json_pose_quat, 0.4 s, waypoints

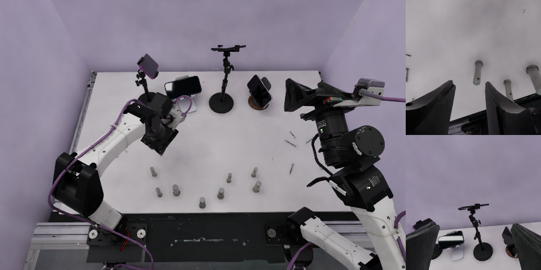R 240 -234 496, 96 10 28, 19 -93 -30, 87. L 268 171 130, 25 -8 -96, -57 -82 -8, 36. Camera -183 13 960, 52 0 -85, 0 -100 0
{"right": {"position": [0.240, -0.234, 0.496], "rotation": [0.169, -0.598, 0.064, -0.781], "gripper": 0.087}, "left": {"position": [0.268, 0.171, 0.130], "rotation": [0.000, 0.943, -0.303, 0.135], "gripper": 0.036}}

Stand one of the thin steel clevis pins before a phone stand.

{"left": {"position": [0.240, 0.188, 0.107], "rotation": [-0.003, 0.941, -0.334, 0.043]}}
